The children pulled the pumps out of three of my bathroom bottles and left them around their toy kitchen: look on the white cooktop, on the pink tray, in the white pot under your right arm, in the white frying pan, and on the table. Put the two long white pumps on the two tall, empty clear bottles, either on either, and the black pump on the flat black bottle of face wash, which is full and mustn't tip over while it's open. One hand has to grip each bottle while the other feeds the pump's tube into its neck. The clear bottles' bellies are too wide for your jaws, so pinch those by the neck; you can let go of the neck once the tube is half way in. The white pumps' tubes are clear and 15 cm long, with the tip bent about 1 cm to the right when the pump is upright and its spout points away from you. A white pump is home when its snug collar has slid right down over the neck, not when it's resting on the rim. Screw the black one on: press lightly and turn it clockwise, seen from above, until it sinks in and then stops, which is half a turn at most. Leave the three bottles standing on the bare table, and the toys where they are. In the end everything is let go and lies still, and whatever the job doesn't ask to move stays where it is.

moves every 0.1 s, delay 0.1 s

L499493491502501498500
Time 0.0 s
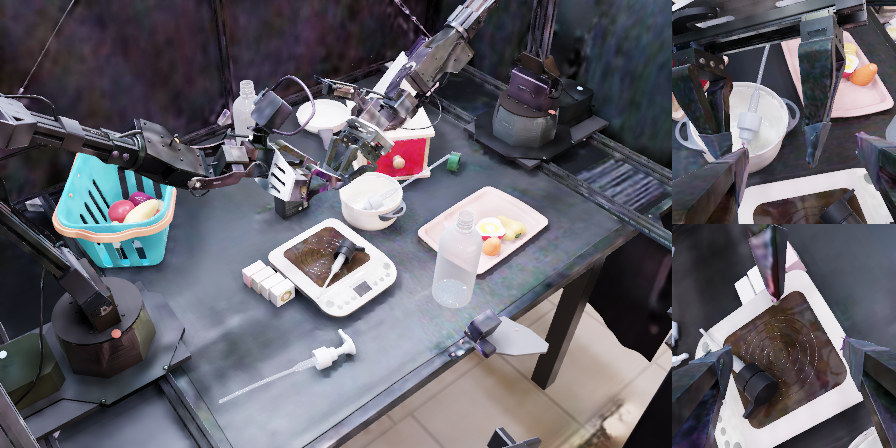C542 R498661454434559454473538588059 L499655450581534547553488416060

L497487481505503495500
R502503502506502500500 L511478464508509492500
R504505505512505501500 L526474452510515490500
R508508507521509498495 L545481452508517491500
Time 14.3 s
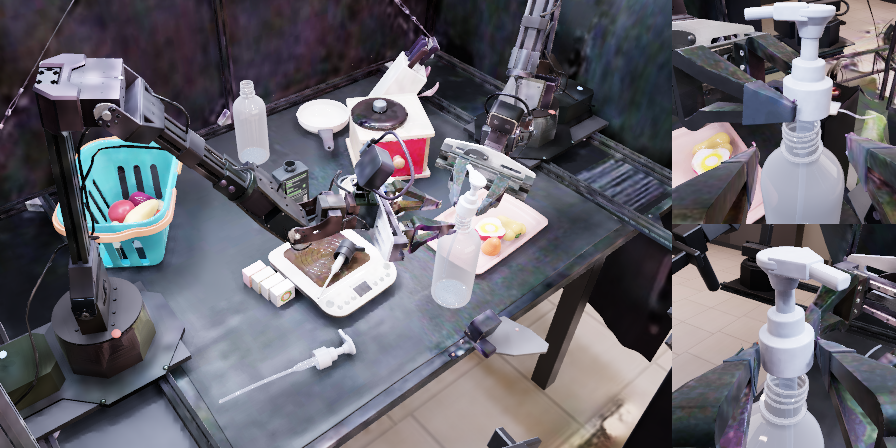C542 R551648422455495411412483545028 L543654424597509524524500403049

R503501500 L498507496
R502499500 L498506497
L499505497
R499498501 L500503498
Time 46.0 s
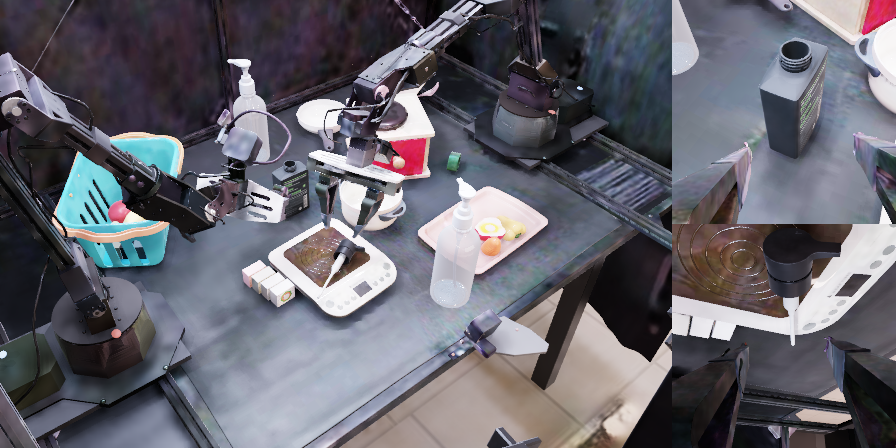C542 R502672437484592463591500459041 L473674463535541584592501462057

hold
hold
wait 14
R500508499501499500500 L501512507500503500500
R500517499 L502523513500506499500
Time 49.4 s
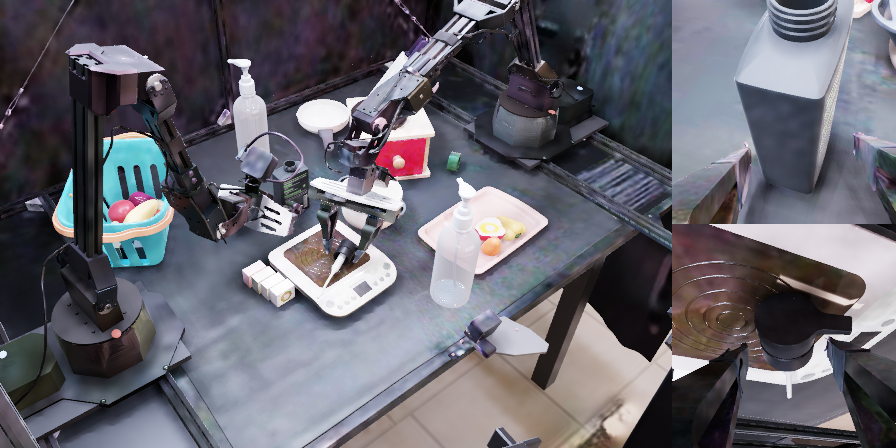C542 R503685436485592463592500462041 L479693477546541579586502449057

R500501502 L498500506
L497498505
L497498504
L497498504
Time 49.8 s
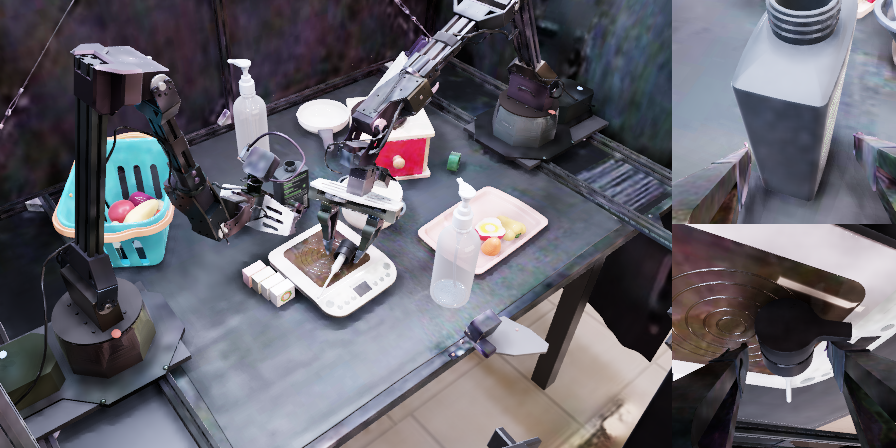C542 R503685436485592464592500462041 L479693477546541579586502449057

L497498504
L498497504
L498499502
hold
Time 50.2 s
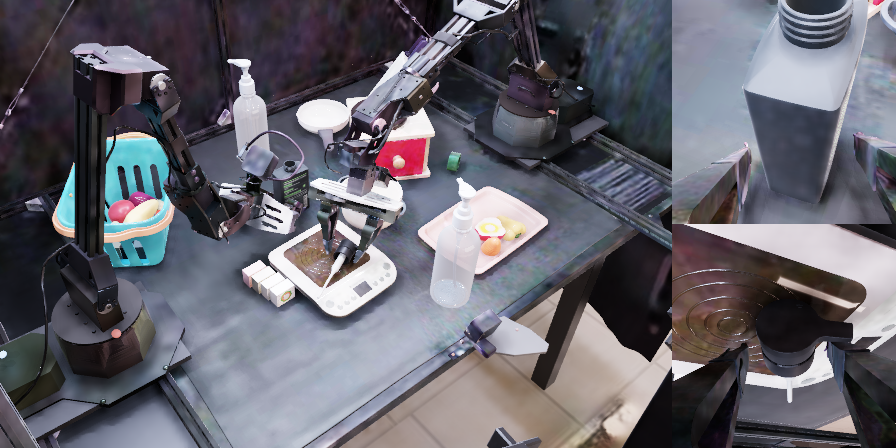C542 R503685437485592464592500462041 L479693478546540579586502450057

hold
hold
hold
R500500500500500500460 L501499500500500499460
R500500500500500500460 L500499500501500499460
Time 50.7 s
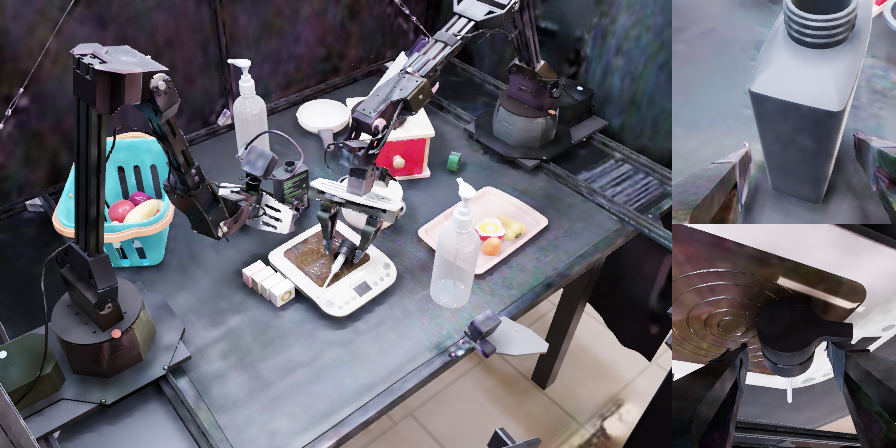C542 R503686437485592464592500462041 L478693478545540579587501450057

R500500499500500500473 L500499500501501500460
R500500499500500500474 L500500500500500500460
R500500500500500500473 L500501500500500501460
L500501499500500501460
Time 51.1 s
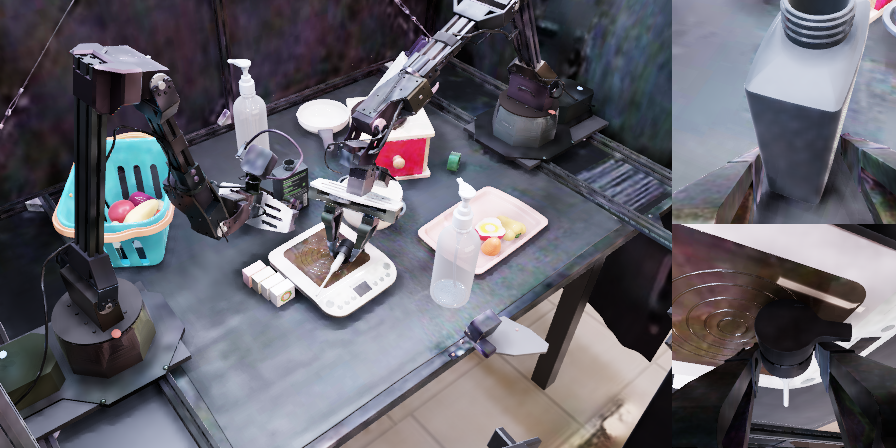C542 R503686437485592464592500462027 L478693479546540580587501450043

R499496500500496503490
R500493499500492506490
R498483503501484514490
R497475507501477519490
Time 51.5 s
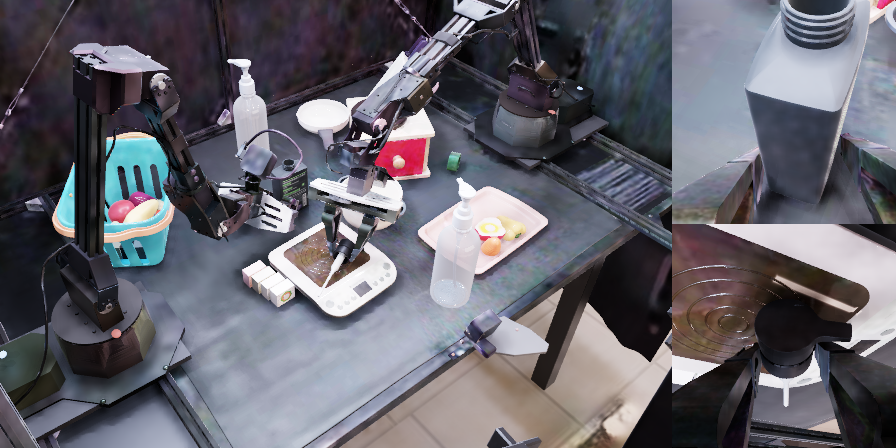C542 R503685437484592464595504469027 L478693479545540580587501450042

R494466511501475524490
R493462513502475525490
R490461519503476527490
R489462522505476527490
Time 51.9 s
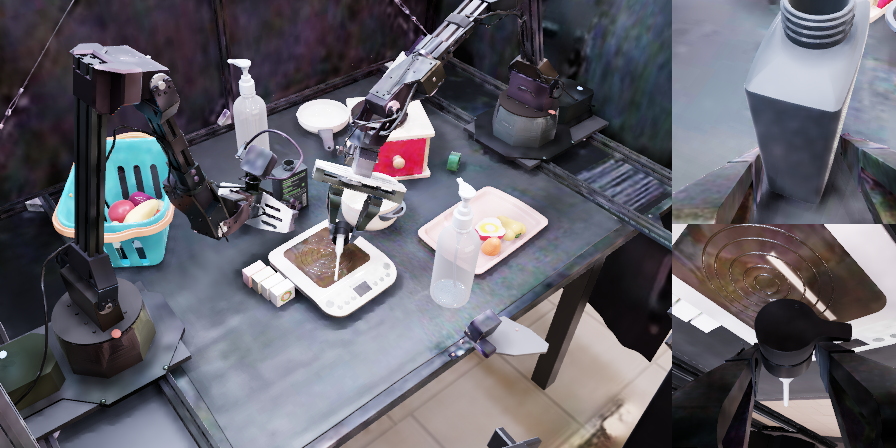C542 R501676440473587460595530501027 L478693479545540580587501450042

R487461525506477528490
R487461528507478529490
R486461530508480530490
R485463531510481530490
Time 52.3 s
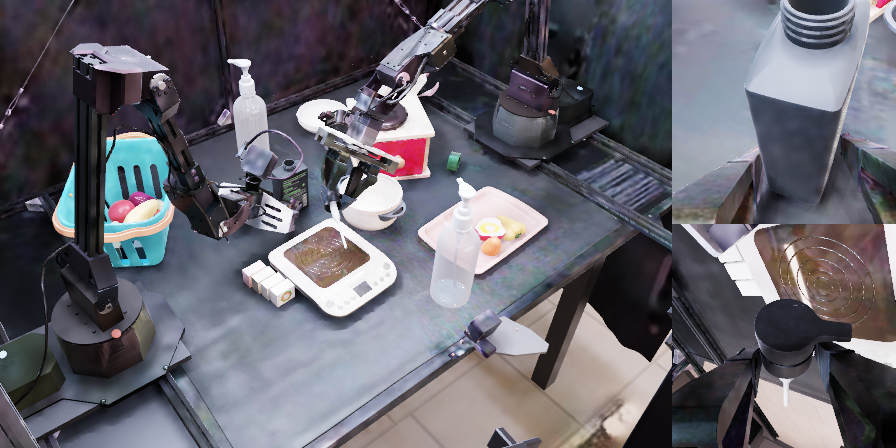C542 R498665448458579457576557531027 L478693479545540580587501450042

R485465533512482530490
R486466533514483530490
R486467533515484530490
R486469532517485529490
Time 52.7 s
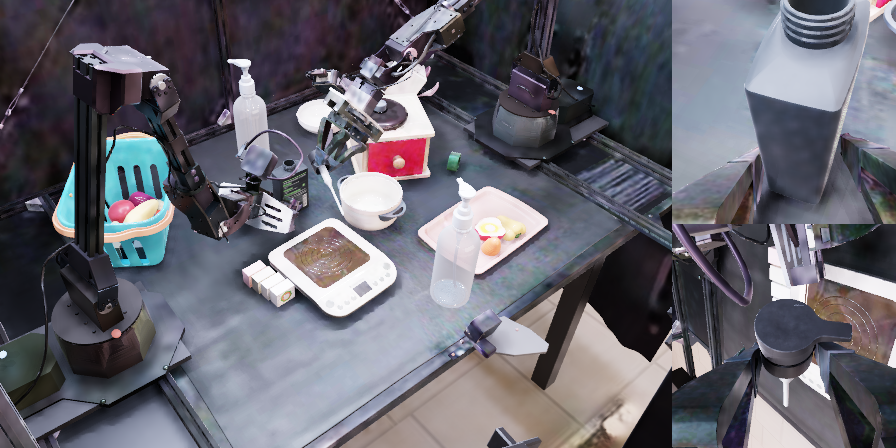C542 R494654459441568457542571556027 L478693479545540580587501450042

R486471531518486529490
R486474530520487528490
R487476528521487528490
R488479527522487527490
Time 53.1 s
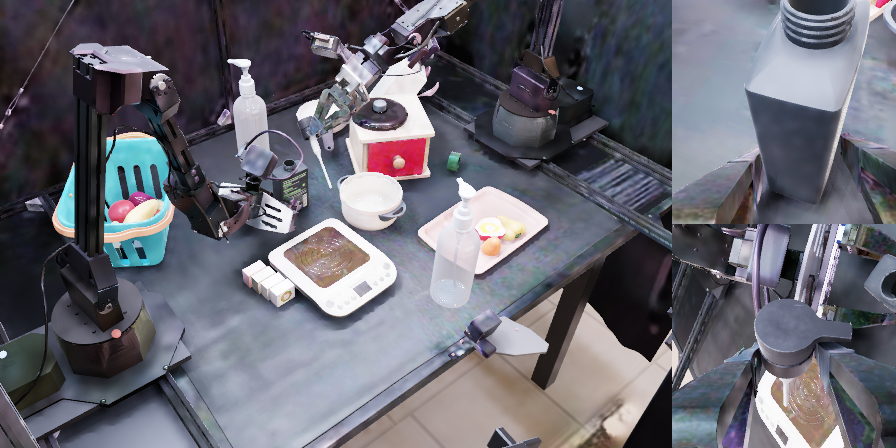C542 R490645470428556460507564577027 L478693479545540580587501450042

R490483524523488526490
R491485521524488525490
R493489516525488524490
R494492513525489522490
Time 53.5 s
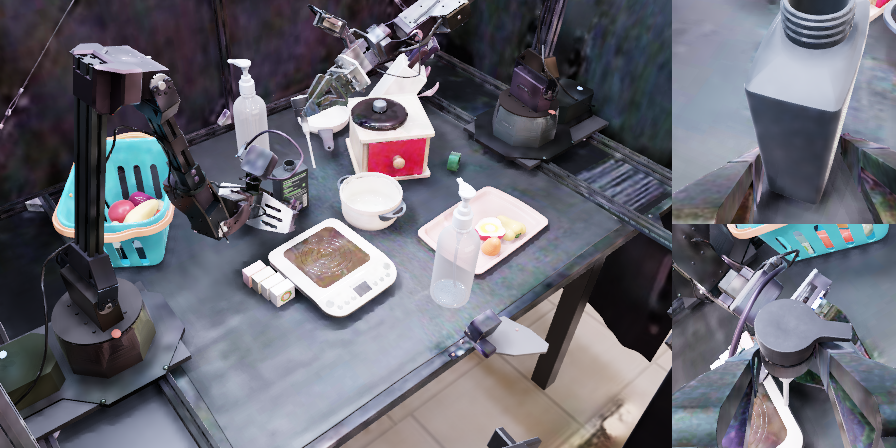C542 R487641477420546462481540590027 L478693479545540580587501450042

R496495508521491519490
R497498505517493515490
R498499502511496510490
R498499502507497507490
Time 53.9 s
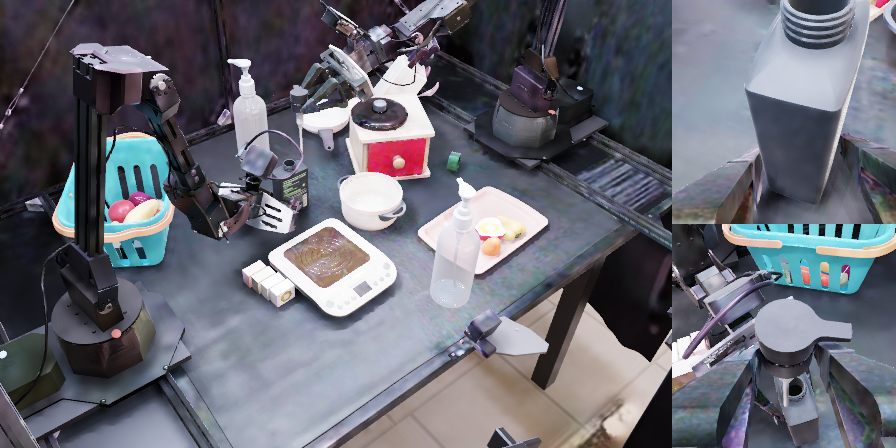C542 R486641480415537463461503592027 L478693479545540580587501450042

R499500501503499503490
hold
hold
hold
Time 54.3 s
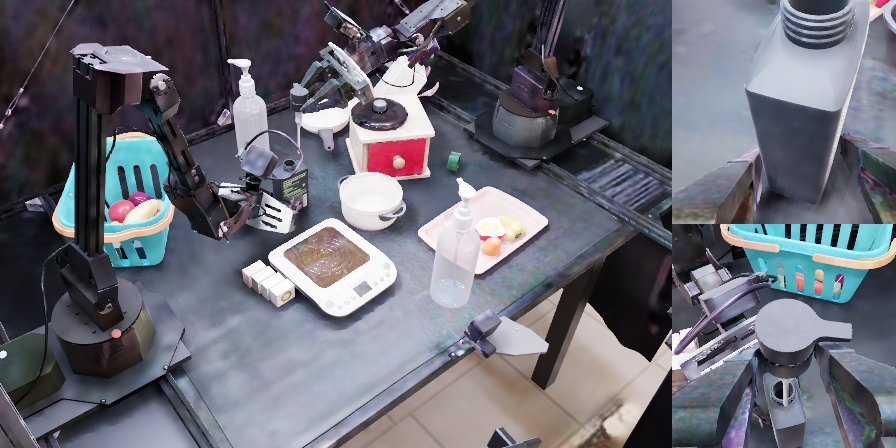C542 R486641480414536463460497591027 L478693479545540580587501450042

hold
R498502497500500501490
R496504494500499502490
R494506493500499502490
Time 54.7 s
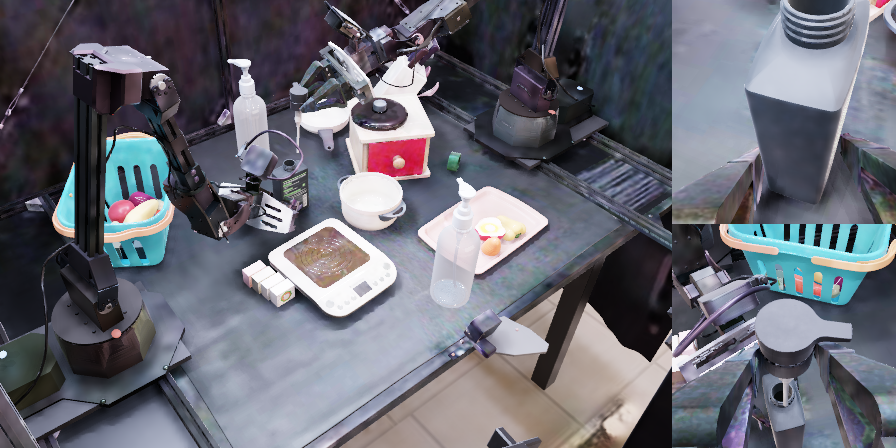C542 R486641480414535463460497591027 L478693479545540580587501450042

R494506492501499502490
R494505491501499502490
R494503489500499503490
R495504491
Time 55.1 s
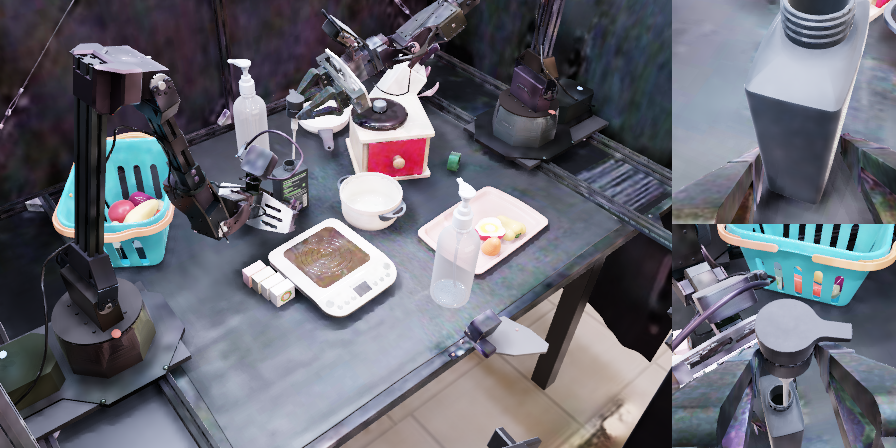C542 R484644479413534463459494591027 L478693479545540580587501450042

R497505493
R498508495
R499511495
R499515496501499499490
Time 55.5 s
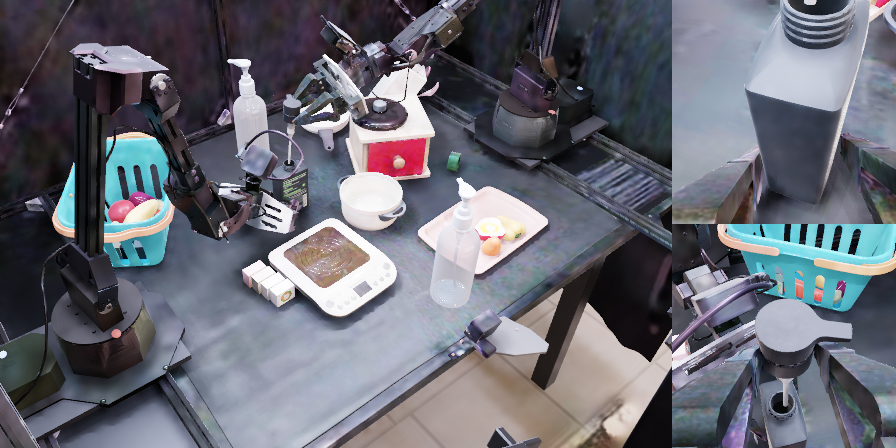C542 R483645478412532463460494591027 L478693479545540580587501450042

R500519496
R500522495500499497490
R499523496500500497490
R499523495
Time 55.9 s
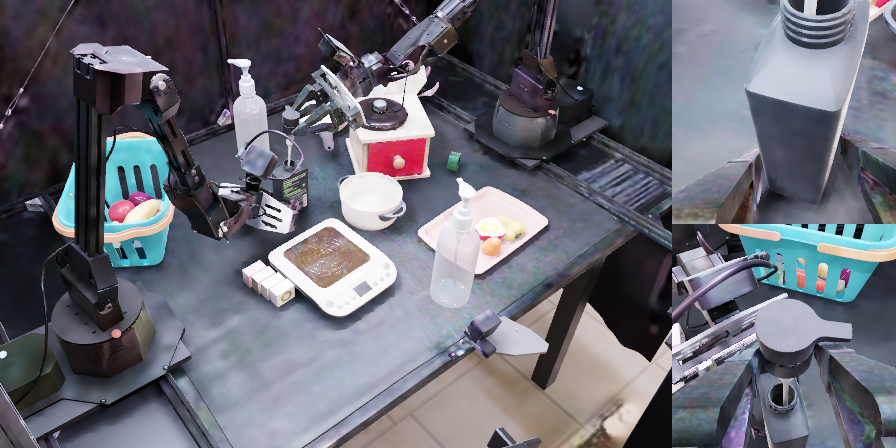C542 R482651478413533463459493591027 L478693479545540580587501450042

R499523495501499497490
R500519496
R500517496
R500510496
